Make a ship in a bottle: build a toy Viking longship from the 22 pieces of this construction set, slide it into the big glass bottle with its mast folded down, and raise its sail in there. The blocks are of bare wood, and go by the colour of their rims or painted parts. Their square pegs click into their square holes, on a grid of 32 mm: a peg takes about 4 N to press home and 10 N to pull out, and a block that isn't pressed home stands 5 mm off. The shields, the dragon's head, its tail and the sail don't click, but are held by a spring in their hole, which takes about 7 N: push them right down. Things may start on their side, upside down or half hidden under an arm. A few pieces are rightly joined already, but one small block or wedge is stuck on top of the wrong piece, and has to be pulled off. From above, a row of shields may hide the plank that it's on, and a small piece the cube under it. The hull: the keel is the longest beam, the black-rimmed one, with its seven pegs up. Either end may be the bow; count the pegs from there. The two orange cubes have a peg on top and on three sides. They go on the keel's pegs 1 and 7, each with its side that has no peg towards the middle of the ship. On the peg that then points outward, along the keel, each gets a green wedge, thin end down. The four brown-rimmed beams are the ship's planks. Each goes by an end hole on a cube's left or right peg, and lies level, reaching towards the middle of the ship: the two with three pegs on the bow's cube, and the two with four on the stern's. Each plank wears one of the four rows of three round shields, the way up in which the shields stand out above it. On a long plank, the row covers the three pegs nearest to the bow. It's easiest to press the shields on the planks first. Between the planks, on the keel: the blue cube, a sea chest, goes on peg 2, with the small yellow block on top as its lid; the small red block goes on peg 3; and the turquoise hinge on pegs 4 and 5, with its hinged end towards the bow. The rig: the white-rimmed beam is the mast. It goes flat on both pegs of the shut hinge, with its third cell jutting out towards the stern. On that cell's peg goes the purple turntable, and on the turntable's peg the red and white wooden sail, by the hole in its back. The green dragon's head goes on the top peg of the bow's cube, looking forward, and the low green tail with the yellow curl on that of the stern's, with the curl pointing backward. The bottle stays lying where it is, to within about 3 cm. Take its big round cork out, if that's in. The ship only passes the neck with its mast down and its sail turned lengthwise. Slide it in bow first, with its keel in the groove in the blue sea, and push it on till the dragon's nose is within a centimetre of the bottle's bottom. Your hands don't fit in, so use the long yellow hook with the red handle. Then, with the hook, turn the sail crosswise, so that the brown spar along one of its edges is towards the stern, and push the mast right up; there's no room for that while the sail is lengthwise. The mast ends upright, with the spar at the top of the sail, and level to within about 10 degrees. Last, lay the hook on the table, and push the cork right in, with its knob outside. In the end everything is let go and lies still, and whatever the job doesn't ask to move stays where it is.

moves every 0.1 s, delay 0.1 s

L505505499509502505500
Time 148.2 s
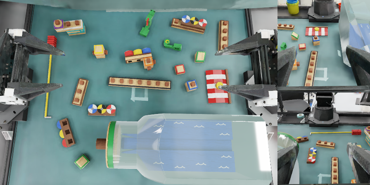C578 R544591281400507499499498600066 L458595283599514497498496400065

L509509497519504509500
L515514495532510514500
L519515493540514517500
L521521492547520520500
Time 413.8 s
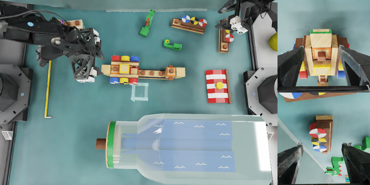C578 R572646347454588513474501403052 L469646305528596503501497600045

R489508504500500501500
R488506505
R491503504
R494501502
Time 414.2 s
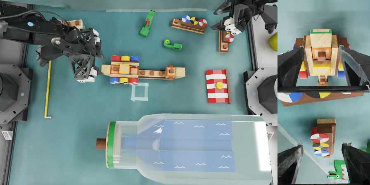C578 R569650348454588513473500404052 L469646305528596503501497600045

R495499502
R495499502
R495499502
R495499502
R496499501
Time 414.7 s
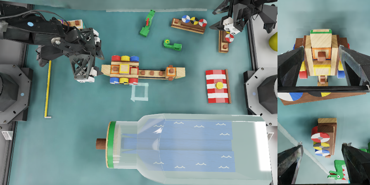C578 R569650349453587513473500404052 L469646305528596503501497600045

R498499500
hold
hold
hold
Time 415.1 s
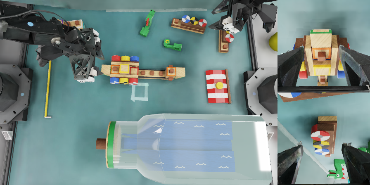C578 R568650349453587513474500403052 L469646305528596503501497600045

R492512502
R484524505501499501500
R484526505
R487521504
R493512503
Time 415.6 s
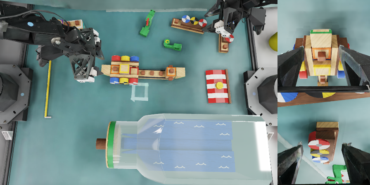C578 R563658350452587512476501403052 L469646305528596503501497600045

R497506502
R500502501
hold
hold
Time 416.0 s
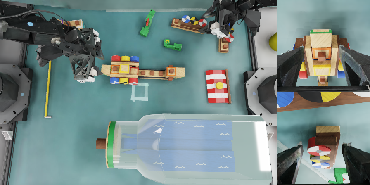C578 R562659350452587513475500403052 L469646305528596503501497600045

hold
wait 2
R501500500500500500460
R501500500500500500460
R501501499499500500462
